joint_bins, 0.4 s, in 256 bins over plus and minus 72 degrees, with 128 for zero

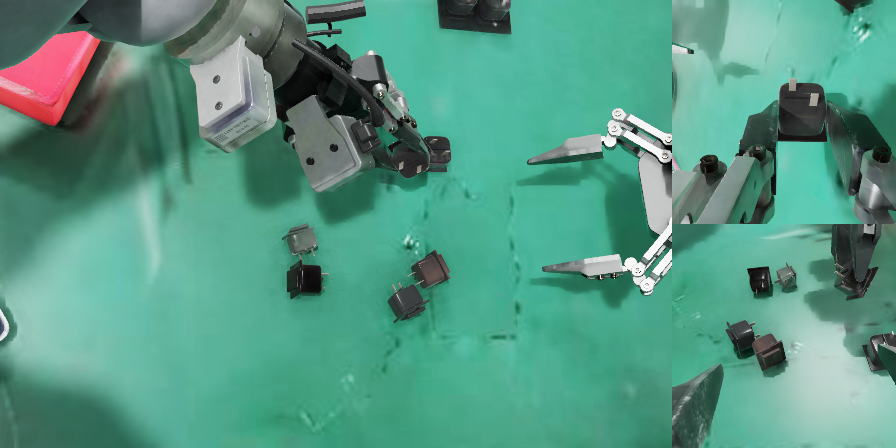R joints -119 -12 59 113 56 9 -45, 324 -128 96, 0 83 -56, 100 0 0, 88. L joints -45 -52 104 -101 1 -38 7, 382 -27 72, -16 -76 -63, -23 65 -72, 27. Camera 150 213 697, 26 -26 -93, -7 -97 25

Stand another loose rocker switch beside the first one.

128 128 128 128 128 128 128 255 133 132 129 129 74 140 146 0
